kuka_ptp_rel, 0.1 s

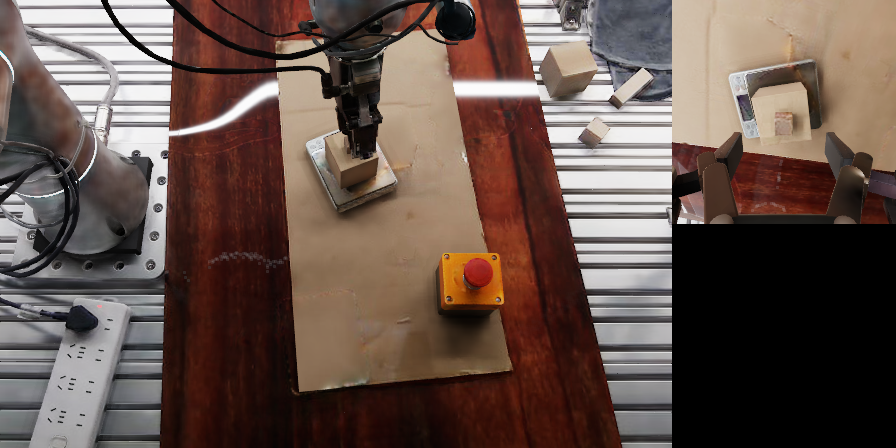R joints 6 -2 19 140 -1 51 11, 379 63 137, -1 -1 -100, 26 -97 0, 69. Camera 365 -354 843, -1 37 -93, 100 1 0

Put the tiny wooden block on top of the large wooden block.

PTP_REL {A1 0.00, A2 -0.06, A3 0.00, A4 0.00, A5 -0.02, A6 0.02, A7 0.02}
GRIP(69.8)
